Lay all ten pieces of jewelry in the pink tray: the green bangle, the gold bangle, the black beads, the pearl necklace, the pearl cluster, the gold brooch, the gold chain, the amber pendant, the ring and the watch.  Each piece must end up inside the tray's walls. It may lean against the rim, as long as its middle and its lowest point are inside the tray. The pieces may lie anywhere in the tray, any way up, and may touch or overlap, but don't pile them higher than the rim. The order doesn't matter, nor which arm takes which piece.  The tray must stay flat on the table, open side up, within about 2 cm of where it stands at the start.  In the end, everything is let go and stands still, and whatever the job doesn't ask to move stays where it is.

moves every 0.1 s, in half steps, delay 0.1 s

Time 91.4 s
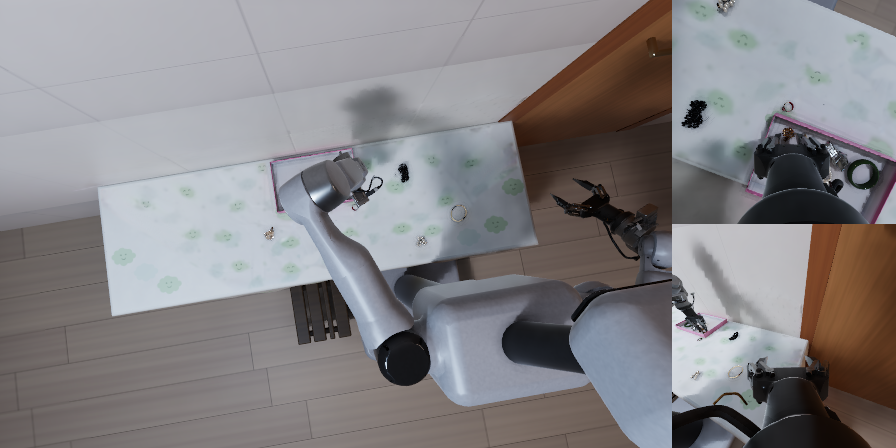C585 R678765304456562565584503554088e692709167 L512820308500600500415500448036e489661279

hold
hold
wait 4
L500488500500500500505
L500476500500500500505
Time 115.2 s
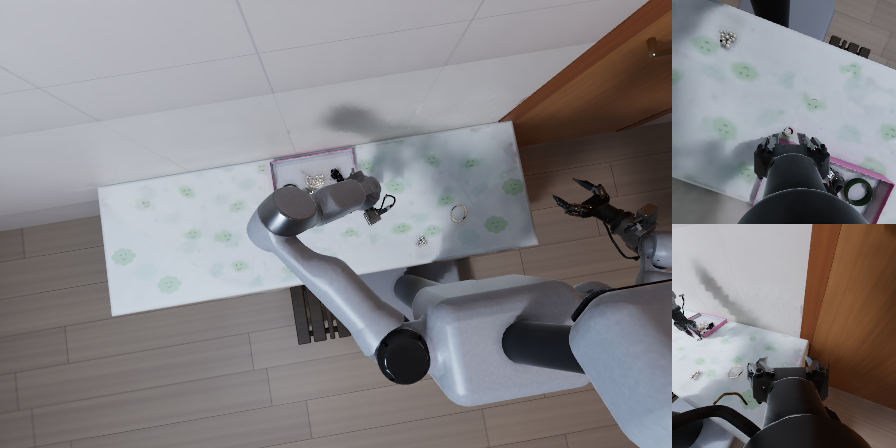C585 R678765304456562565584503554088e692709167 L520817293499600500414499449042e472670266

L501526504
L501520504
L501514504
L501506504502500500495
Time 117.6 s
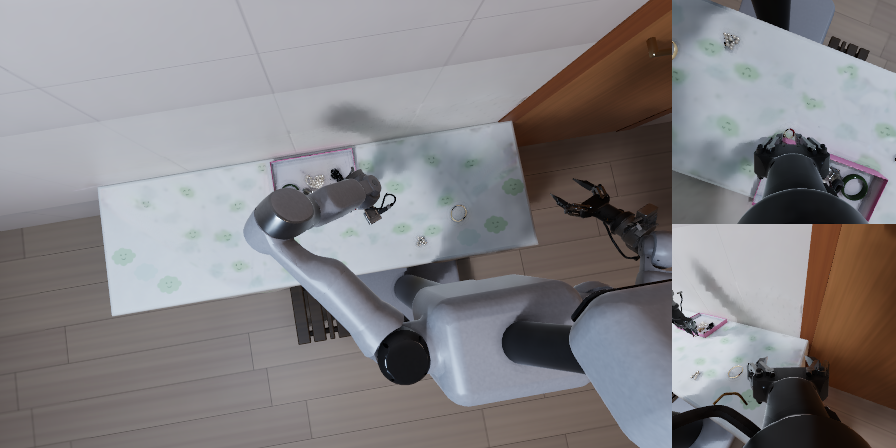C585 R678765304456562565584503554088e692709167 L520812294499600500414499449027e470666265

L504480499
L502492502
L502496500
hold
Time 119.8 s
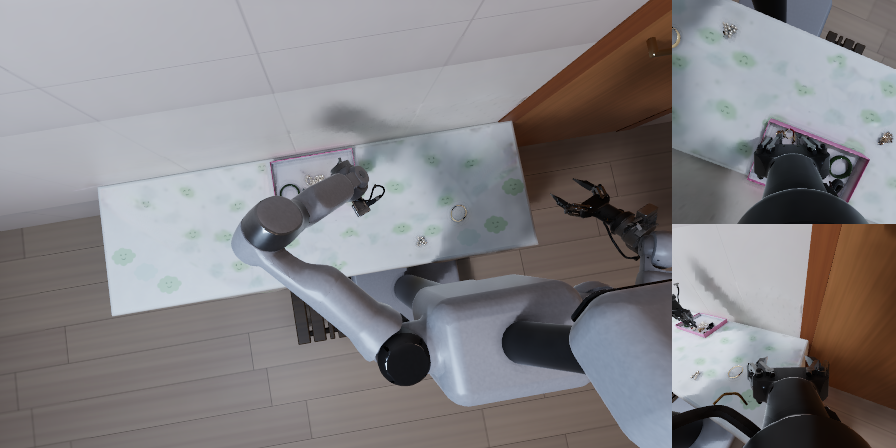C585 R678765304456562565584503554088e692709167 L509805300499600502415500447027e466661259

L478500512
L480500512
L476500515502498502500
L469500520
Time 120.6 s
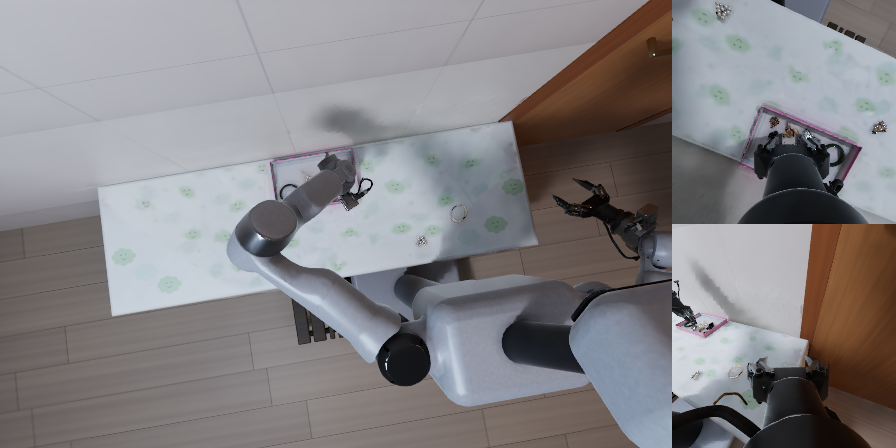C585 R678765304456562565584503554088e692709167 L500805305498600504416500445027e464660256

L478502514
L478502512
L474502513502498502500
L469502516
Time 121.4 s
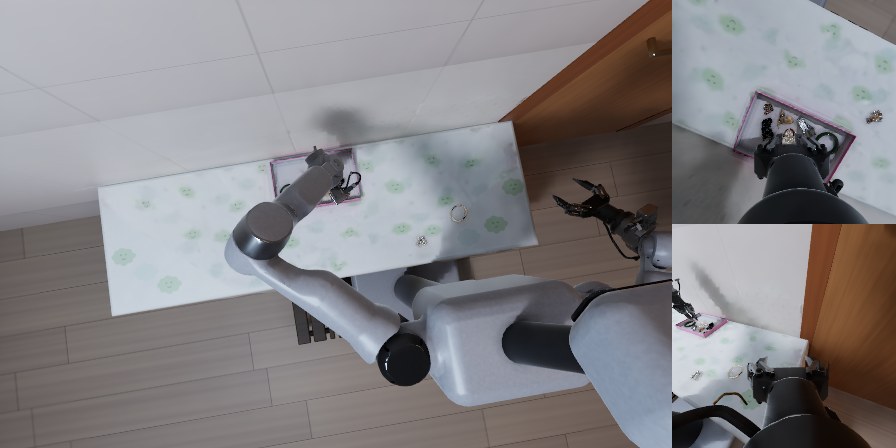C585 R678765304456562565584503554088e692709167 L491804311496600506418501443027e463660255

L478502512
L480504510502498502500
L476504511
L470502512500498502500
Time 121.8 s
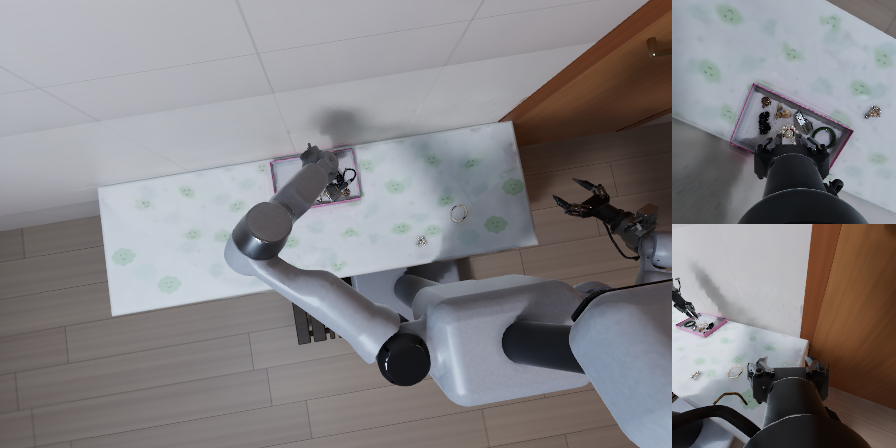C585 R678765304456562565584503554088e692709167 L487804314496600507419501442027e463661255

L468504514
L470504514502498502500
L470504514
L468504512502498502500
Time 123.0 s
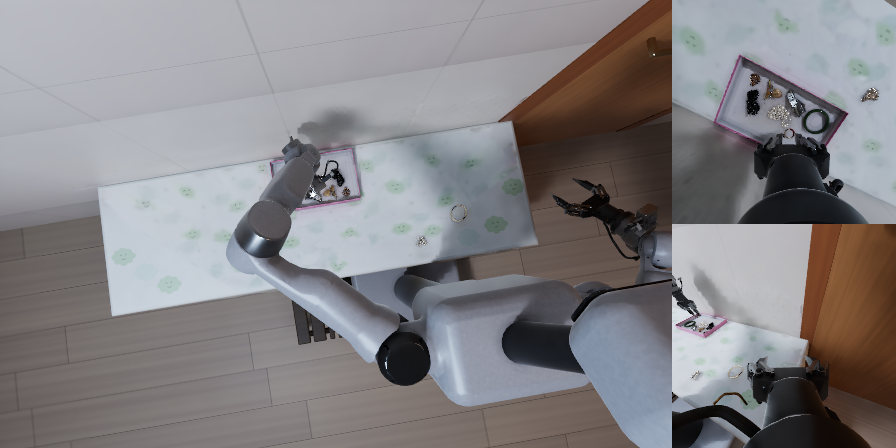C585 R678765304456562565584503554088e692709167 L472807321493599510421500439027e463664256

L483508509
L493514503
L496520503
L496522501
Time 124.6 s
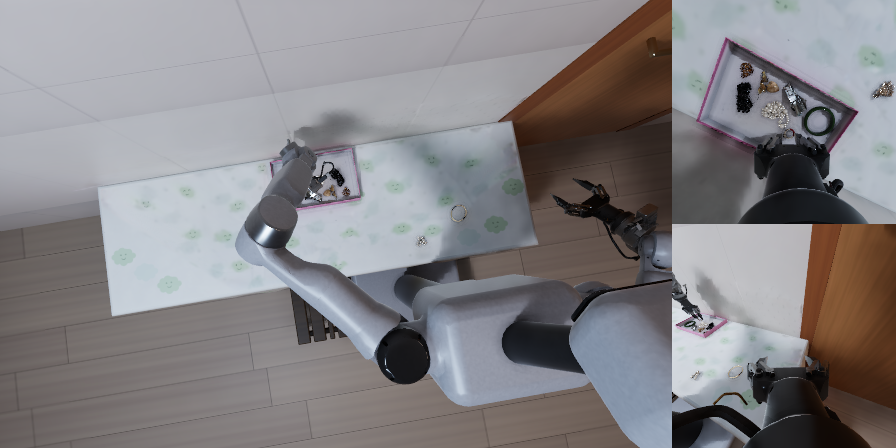C585 R678765304456562565584503554088e692709167 L469817323492599510421500438027e465671259

L498512502
L500510500
L500510502500500500514
L499508504500500500512
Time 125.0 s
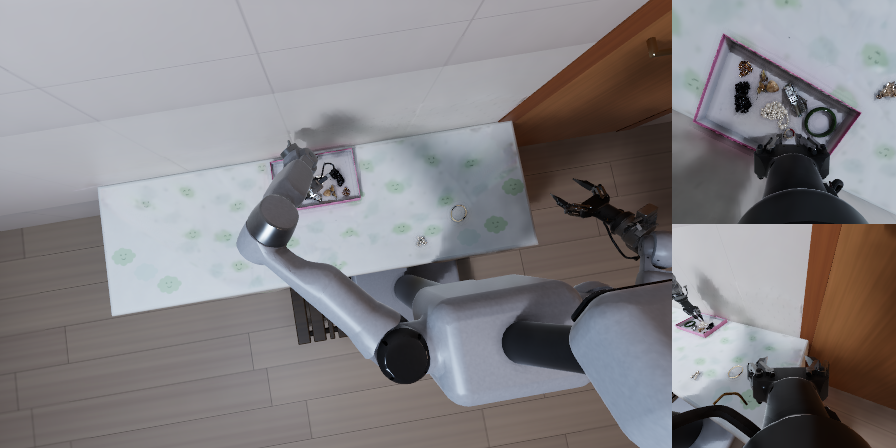C585 R678765304456562565584503554088e692709167 L469819323491599511422500437028e466672260

L498506502500500500508
hold
hold
hold
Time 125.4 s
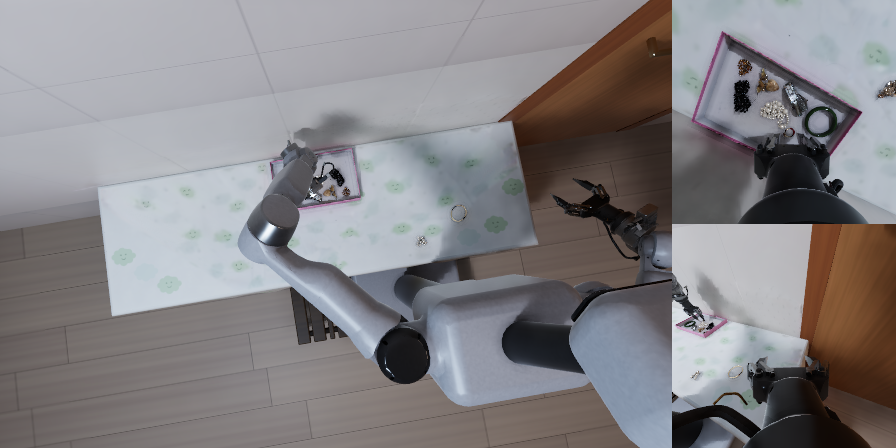C585 R678765304456562565584503554088e692709167 L469820323491599511422500437037e466672260

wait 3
L500488500500500500512
L500476500500500500512
L500468500500498500509
L500468498
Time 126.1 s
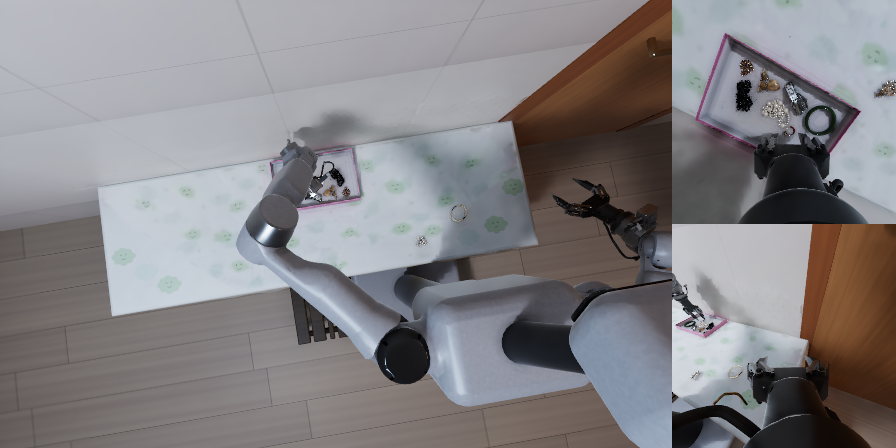C585 R678765304456562565584503554088e692709167 L469817324492599511422500437048e465671259

L500472498
L497474493498492500500
L495474487498482500500
L494472489500480500500
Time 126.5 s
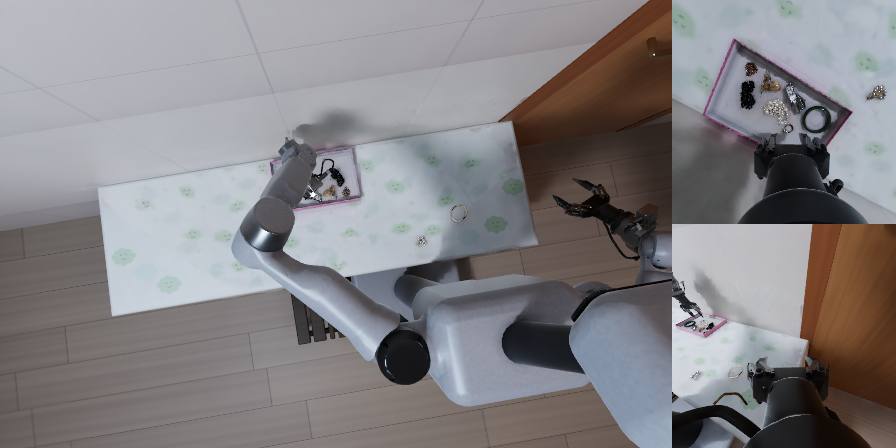C585 R678765304456562565584503554088e692709167 L468812322491599510425500433049e464668257

L496472491500482498500
L493480485500482498500
L490486480500480498500
L489490474500480498500
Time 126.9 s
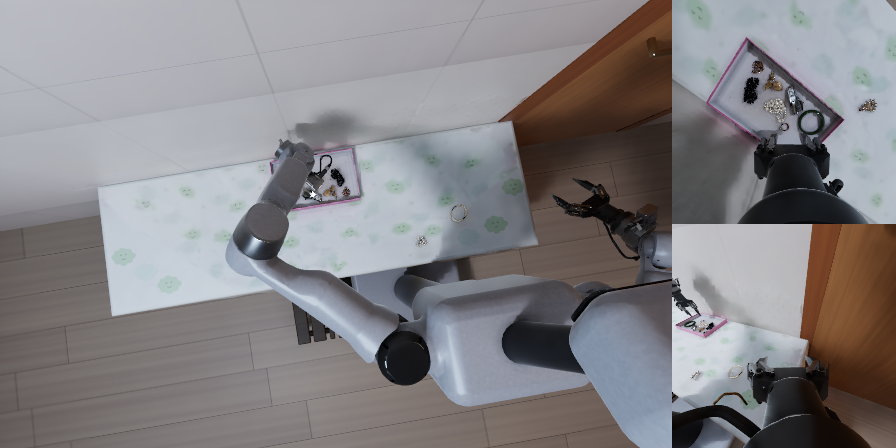C585 R678765304456562565584503554088e692709167 L467808320491599508436500424049e462665254

L489490476500482498500
L489494474498482498500
L489496474498480500500
L489498474500480500500
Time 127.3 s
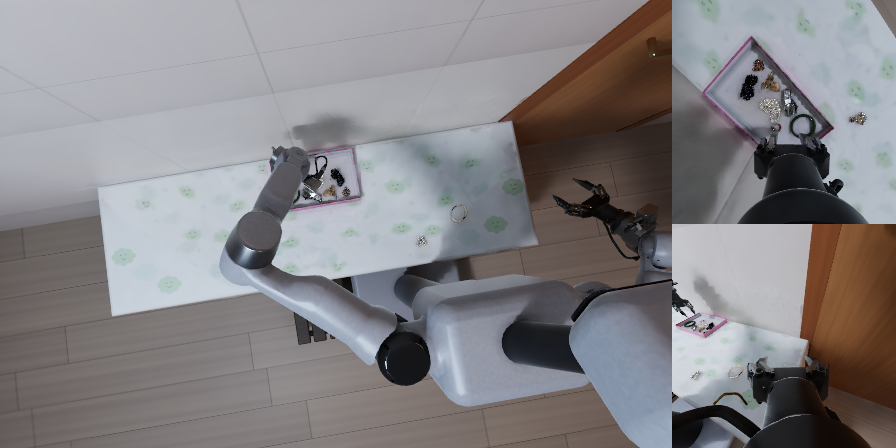C585 R678765304456562565584503554088e692709167 L464807314491599506447500415049e459665250

L491498473500482498500
L489500474500480498500
L487498476500480498500
L488500472500482498500
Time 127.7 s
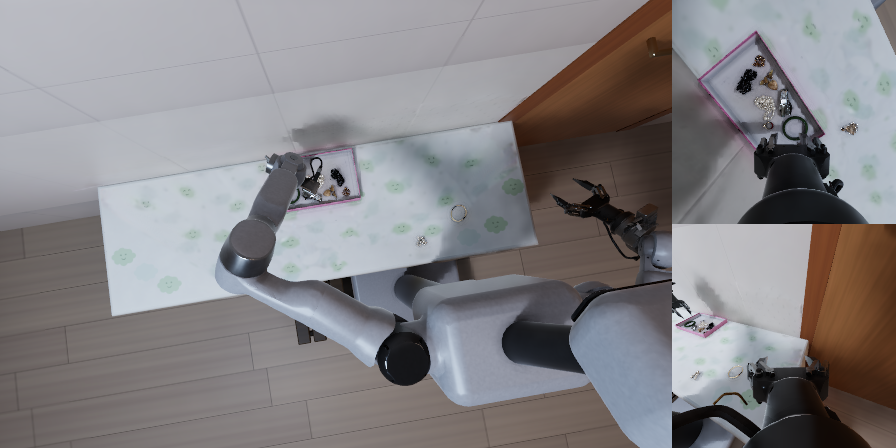C585 R678765304456562565584503554088e692709167 L462807309491599504460500408049e456665245

L488500472500482498500
L491500473500480498500
L489498474500480498500
L489498474498480498500
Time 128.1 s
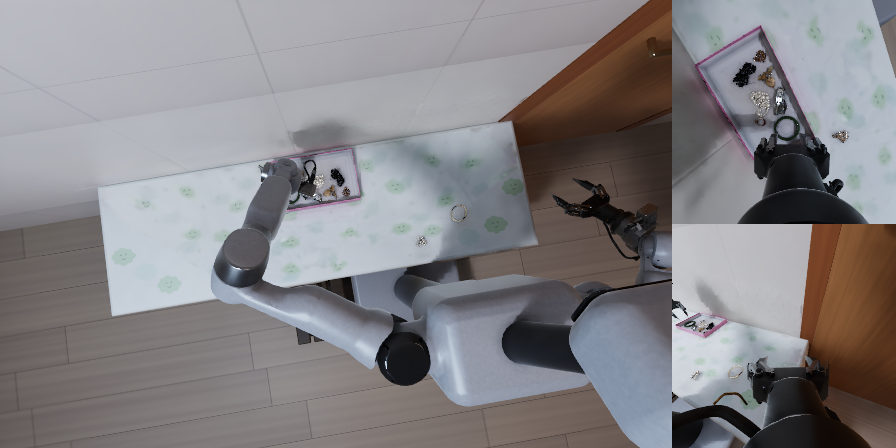C585 R678765304456562565584503554088e692709167 L459807304492600503473501404049e454665241

L487498474498480498500
L489498476500482498500
L488500472500480498500
L488500472500480498500
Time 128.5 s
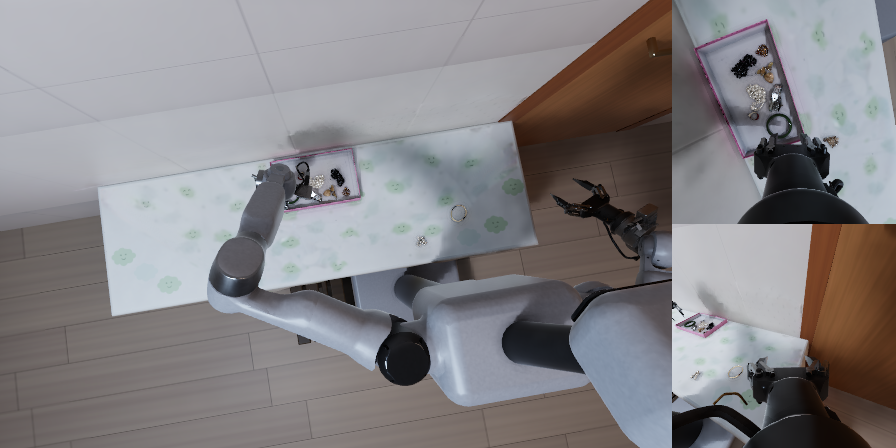C585 R678765304456562565584503554088e692709167 L456807298492600501487500401049e452665237

L489500474500482498500
L490500471500480498500
L491500473500480498500
L491500473500480498500
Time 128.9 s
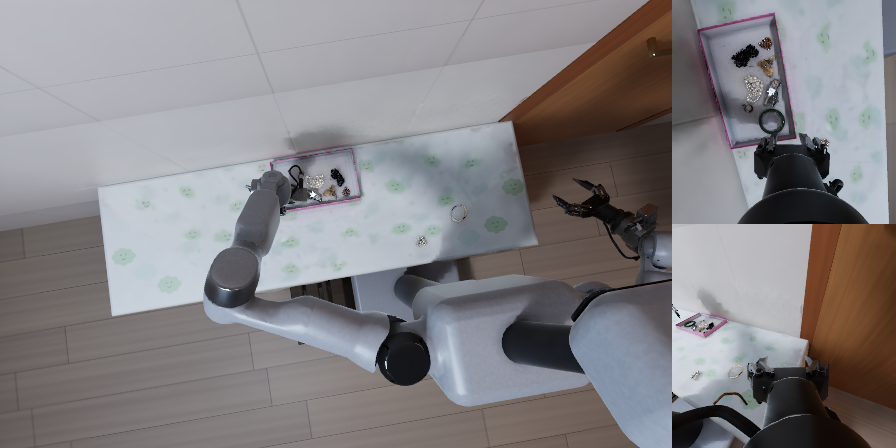C585 R678765304456562565584503554088e692709167 L453808293494600500502500400049e450666231

L489500474502482498500
L491500473502482498500
L489500474500480498500
L491498475500480498500
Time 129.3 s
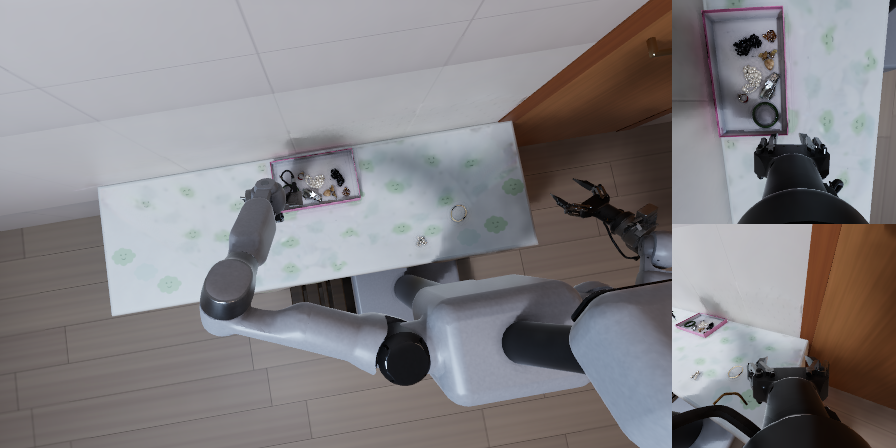C585 R678765304456562565584503554088e692709167 L451808287495600499516500401049e448667226

L489498476502480498500
L489500476502480498500
L489500476502480498500
L491500475502482498500
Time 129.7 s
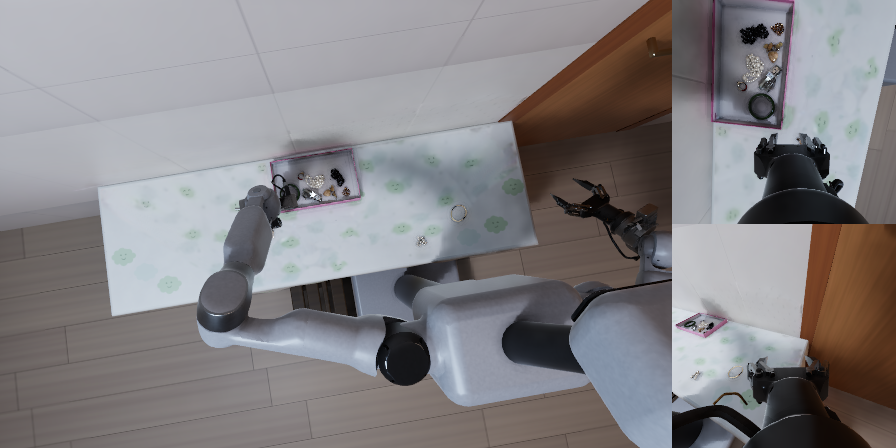C585 R678765304456562565584503554088e692709167 L448808282496600499530500405049e447667220

L491500475500482498500
L495500485500488498500
L495500487500490500500
L493500483500488500500
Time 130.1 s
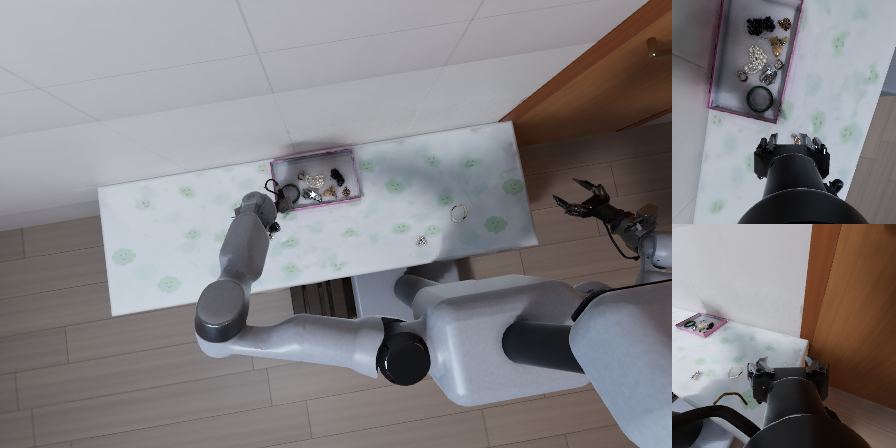C585 R678765304456562565584503554088e692709167 L446808278497600499540500408049e446668216

L494500481502486498500
L495500483502486498500
L495500485500488498500
L497500486500490500500
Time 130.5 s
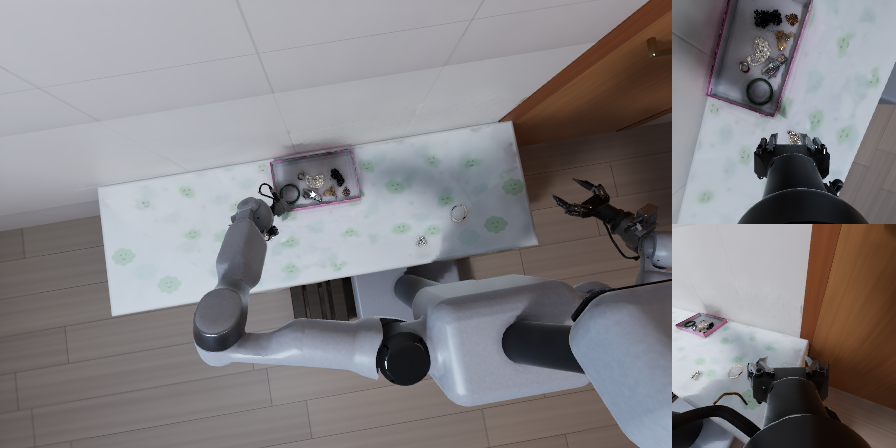C585 R678765304456562565584503554088e692709167 L444808275498600499549500413049e446668212

L496500489500492500500
L498500488500494498500
L498500490502494498500
L496500489500492500500
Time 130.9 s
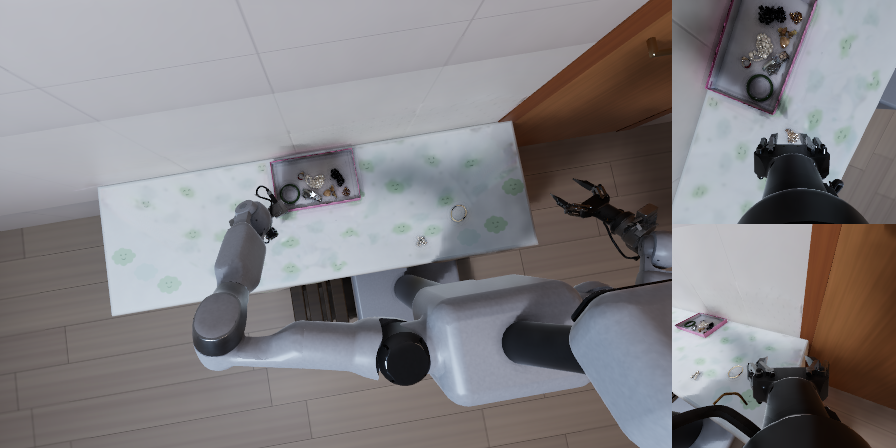C585 R678765304456562565584503554088e692709167 L444808273499600499553500415049e446668210

L496500491500492500500
L500500492502494500500
L498500490500494500500
L500500490500494498500
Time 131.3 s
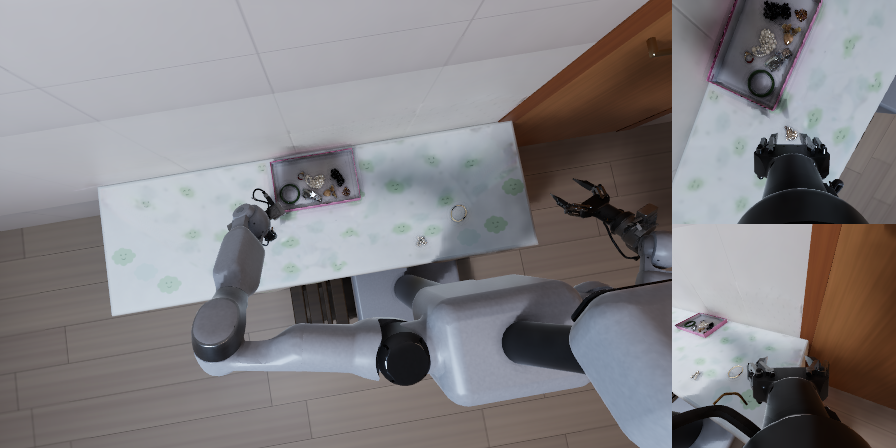C585 R678765304456562565584503554088e692709167 L442808271499600500557501418049e446669207

L498500490500494498500
L496500489500492498500
L496500489500492500500
L494502489500492500500
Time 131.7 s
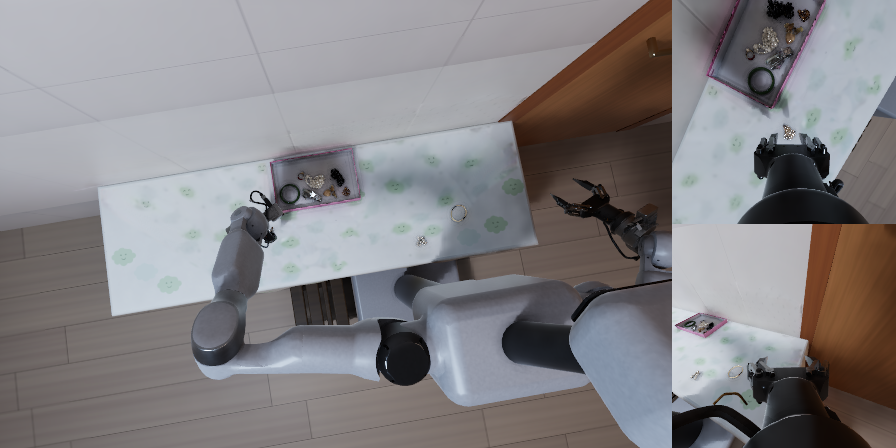C585 R678765304456562565584503554088e692709167 L442808269500600500561500421049e446669205

L498502490500494500500
L499500494
hold
hold
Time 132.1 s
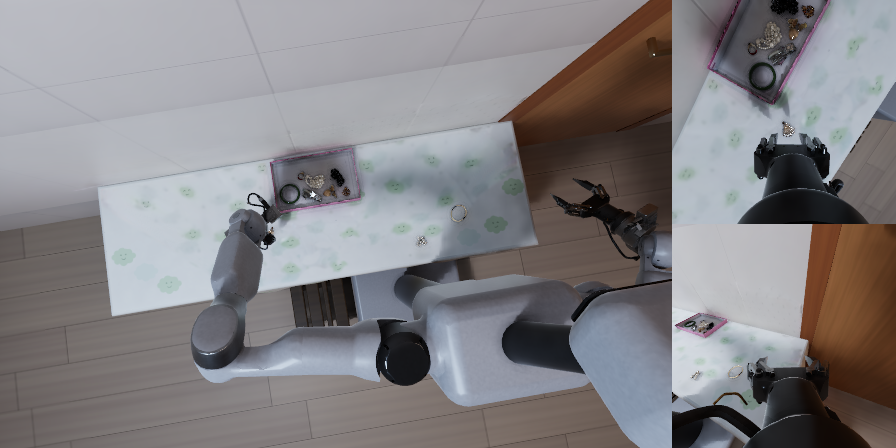C585 R678765304456562565584503554088e692709167 L441809268499600500564500423049e446669204

hold
L502510498500502500500
L498522498500506500500
L497528494500506498500
L495530493
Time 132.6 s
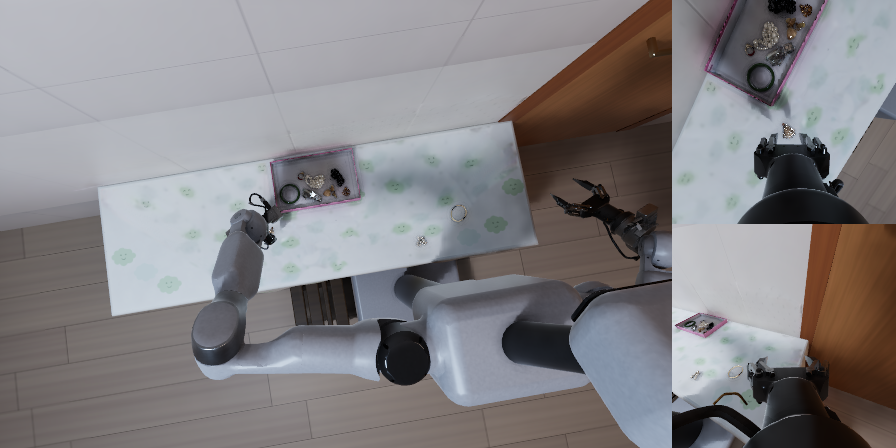C585 R678765304456562565584503554088e692709167 L441811268500600500562500421049e446669206

L495530493
L497530496
L497524494
L497522494
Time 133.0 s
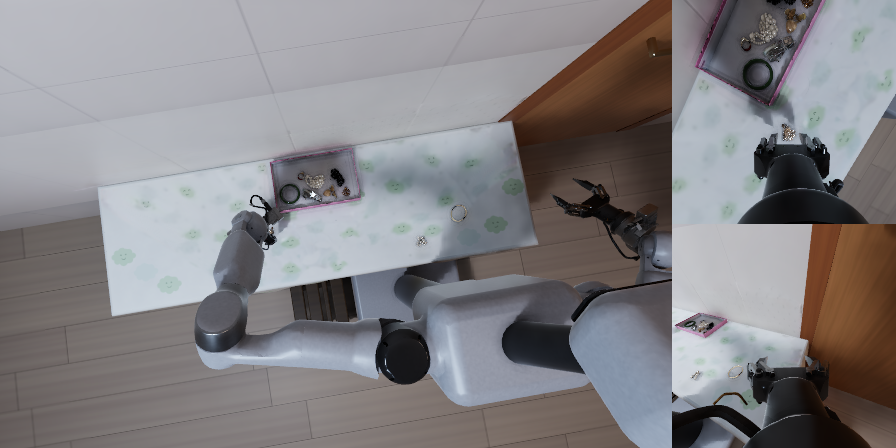C585 R678765304456562565584503554088e692709167 L441817268500600500561500421049e446671211

L497524496
L498520498
L497514496
L498506498500500500495
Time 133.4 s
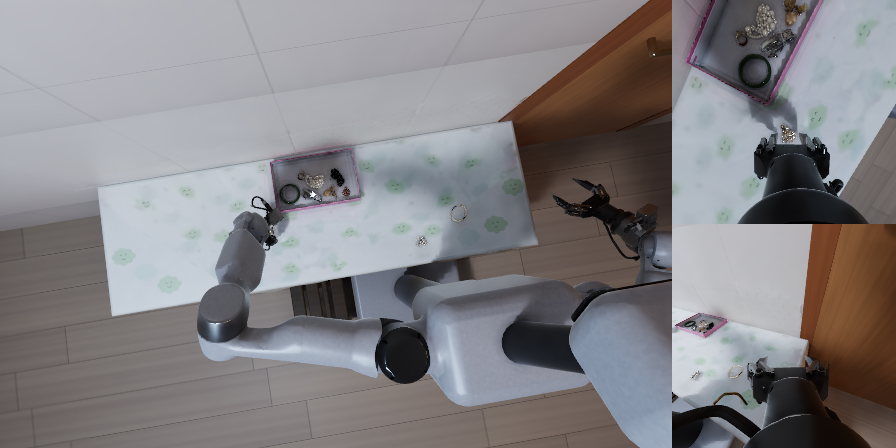C585 R678765304456562565584503554088e692709167 L441821267500600500561500421049e446672214

L500502500500500500495
L498500502500500500492
L498500502500500500492
L500500500500500500492
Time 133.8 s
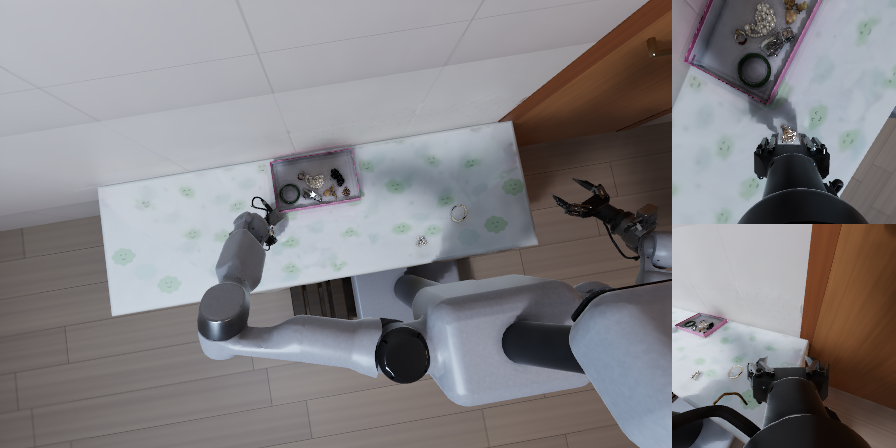C585 R678765304456562565584503554088e692709167 L441821267500600500561500421043e446672214

L500500500500500500492
L500500500500500500492
L500500500500500500492
L500500500500500500492
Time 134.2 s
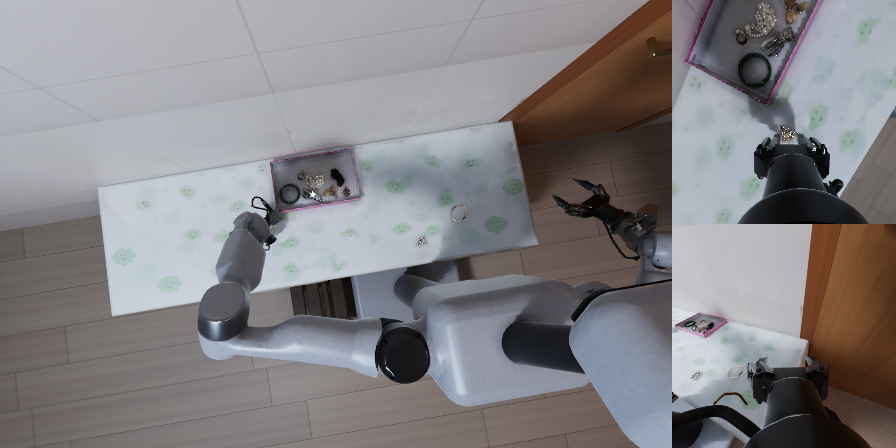C585 R678765304456562565584503554088e692709167 L441821267500600500561500421035e446672214

L500500500500500500495
L500500500500500500495
L500492500500500500506
L500482500
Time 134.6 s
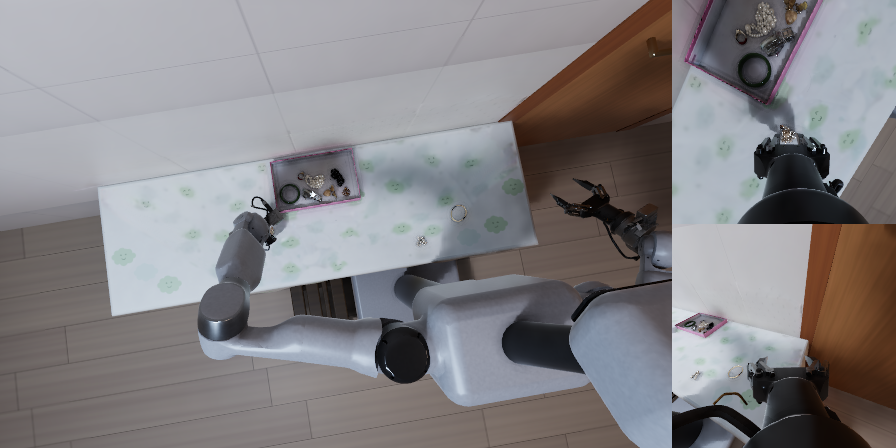C585 R678765304456562565584503554088e692709167 L441821267500600500561500421035e446672214

L500474500
L502470502e499484482
L502470502e499484482
L502480500
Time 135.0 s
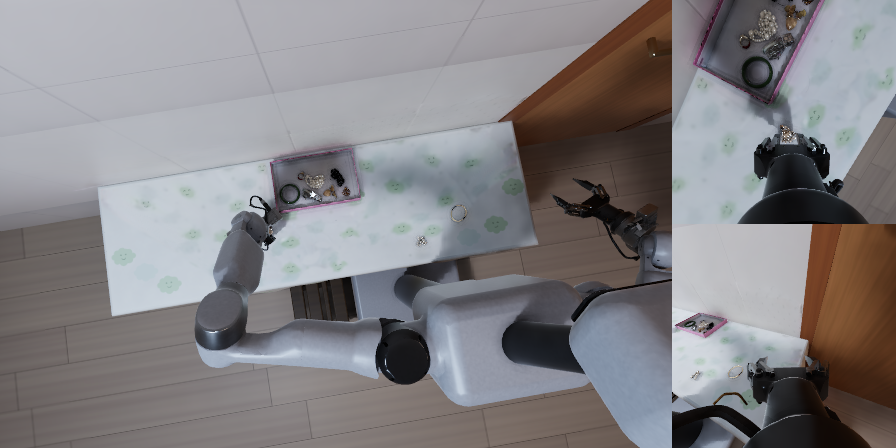C585 R678765304456562565584503554088e692709167 L440816267500600500561500421035e446670211

L502480500
L502474498
L502470502
L502470500
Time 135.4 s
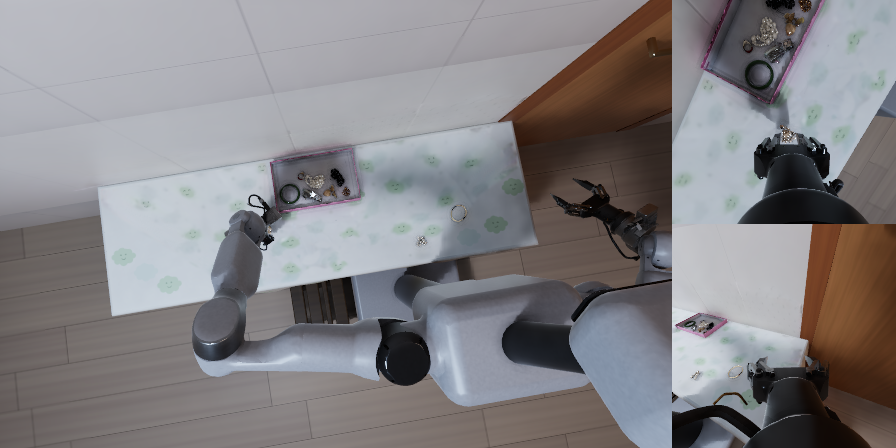C585 R678765304456562565584503554088e692709167 L440811267500600500561500421035e446669207

L502482500
L502494502
hold
hold
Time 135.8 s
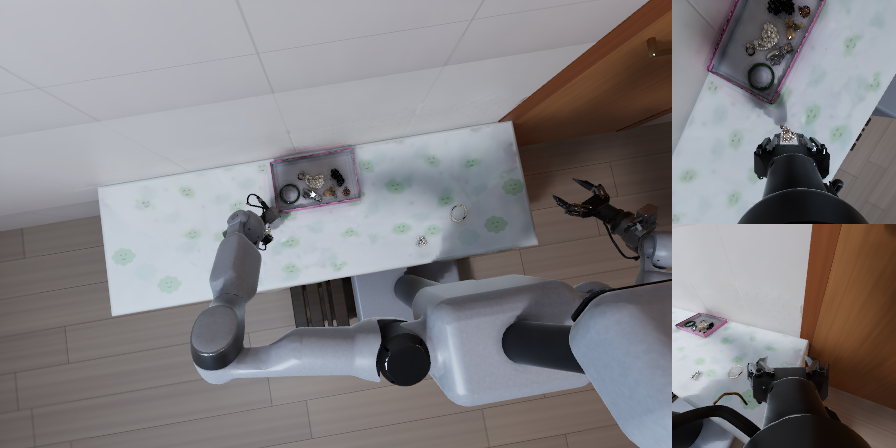C585 R678765304456562565584503554088e692709167 L440808267500600500561500421035e446668204

L506496511
L508492521502498498500
L510490529504496497500
L506490529
L504490532504496497500
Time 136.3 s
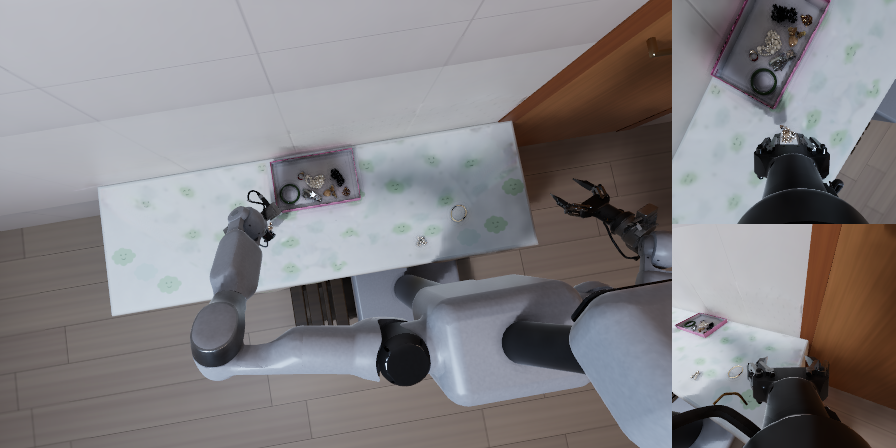C585 R678765304456562565584503554088e692709167 L442807271502600501563500422035e446668206

L502494522
L500498518
L507498523502498498500
L506496529504496497500
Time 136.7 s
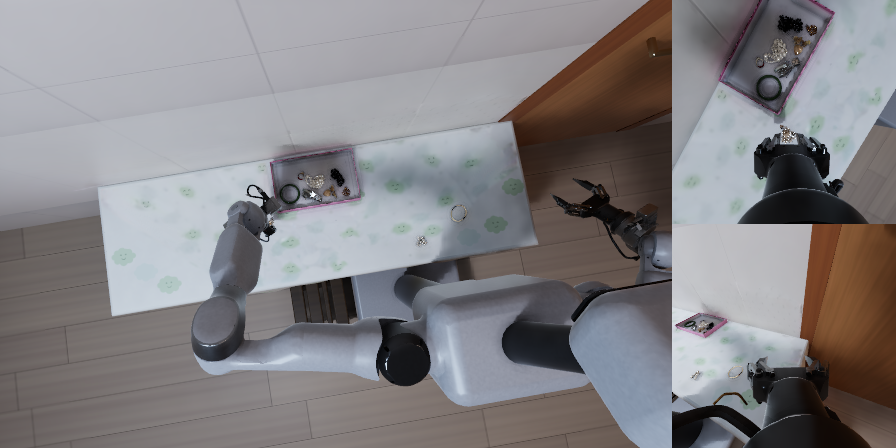C585 R678765304456562565584503554088e692709167 L444806276503600502564500423035e446668209

L504496530
L504498530502496500500
L506496531504496497500
L503498528
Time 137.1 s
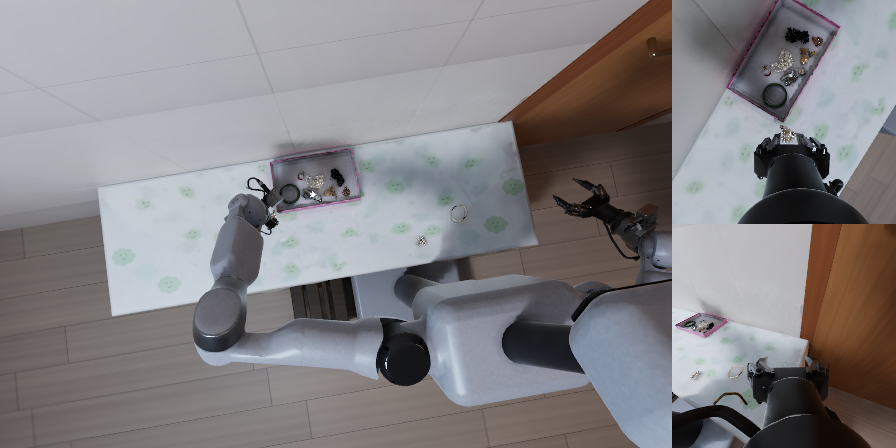C585 R678765304456562565584503554088e692709167 L446805282505600504566500425035e446667213

L503498528502496498500
L503498518
L501498518502498500500
L505500524502496500500
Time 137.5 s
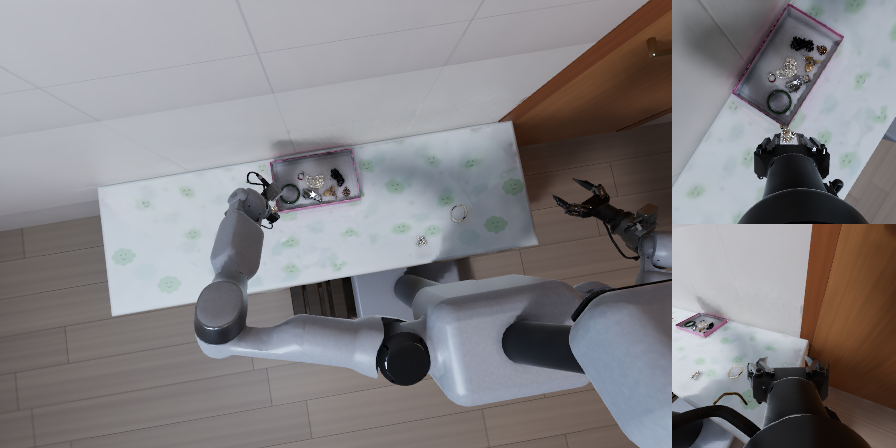C585 R678765304456562565584503554088e692709167 L447805286507600506568500426035e446668216

L506500529504496499500
L504500530504496497500
L503502528e506494529
L504500530504496497500e506494531
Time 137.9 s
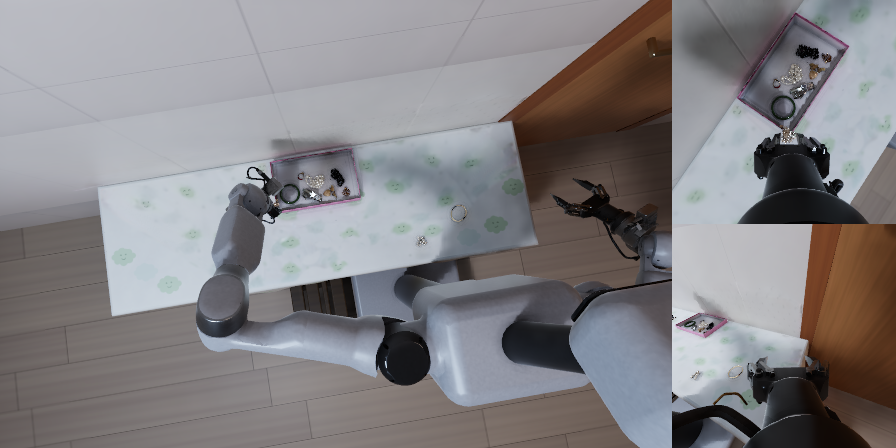C585 R678765304456562565584503554088e692709167 L449805292508599508570500428035e447668219

L504500530
L501500528502496500500
L502500520
L501500518502498500500
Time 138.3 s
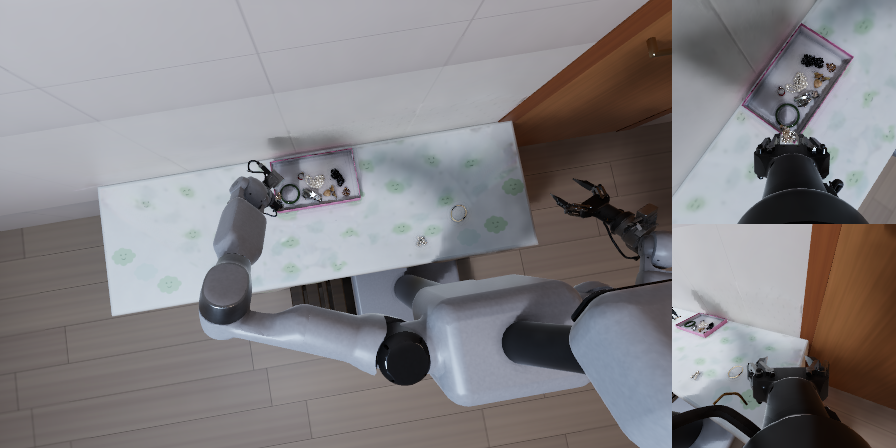C585 R678765304456562565584503554088e692709167 L451805297510599510571500430035e448667225

L503500524504496499500
L506500529504496497500
L506500529502496498500
L506500529502496498500
